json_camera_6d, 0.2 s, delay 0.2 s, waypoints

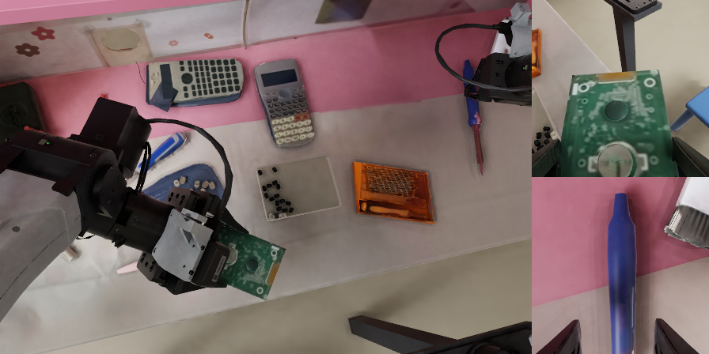R 373 -147 641, -9 0 100, 99 9 8, 46. L -47 95 458, 76 41 50, -37 91 -19, 66. Camera 582, 10 -27 -96
{"right": {"position": [0.373, -0.147, 0.641], "rotation": [0.085, -0.996, 0.010, 0.993, 0.085, 0.085], "gripper": 0.046}, "left": {"position": [-0.047, 0.095, 0.458], "rotation": [0.531, 0.040, -0.847, -0.371, 0.909, -0.190], "gripper": 0.066}}

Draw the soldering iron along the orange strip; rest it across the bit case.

{"right": {"position": [0.372, -0.146, 0.642], "rotation": [0.083, -0.996, 0.012, 0.993, 0.084, 0.086], "gripper": 0.045}, "left": {"position": [-0.044, 0.097, 0.456], "rotation": [0.523, 0.027, -0.852, -0.366, 0.909, -0.197], "gripper": 0.025}}
